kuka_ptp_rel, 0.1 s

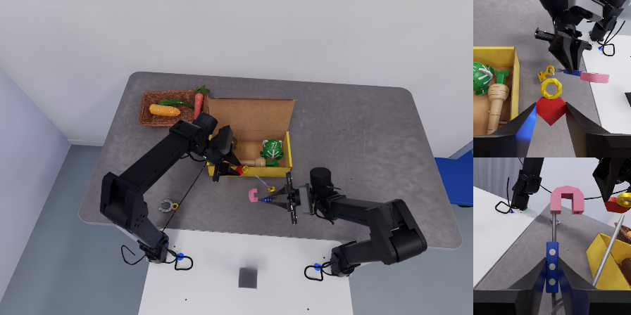R joints 22 81 20 28 -70 -53, 181 -55 105, -9 98 -20, 93 16 33, 14. L joints -26 89 74 -57 46 59, 247 56 183, -12 -75 -65, -99 6 11, 33. Camera -160 45 957, 50 2 -86, 7 -100 2

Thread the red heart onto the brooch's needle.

R: GRIP(0.0)
L: PTP_REL {A1 -0.36, A2 0.30, A3 -0.02, A4 0.67, A5 0.28, A6 0.25}
L: GRIP(27.6)
